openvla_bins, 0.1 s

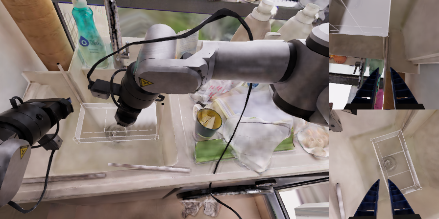R -138 30 520, -47 41 78, 19 -81 55, 21. L -332 -34 520, -10 -39 92, -99 9 -7, 29. Camera 507, 12 -54 -83

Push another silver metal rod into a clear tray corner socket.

122 139 115 130 122 121 51 128 137 113 128 136 119 76
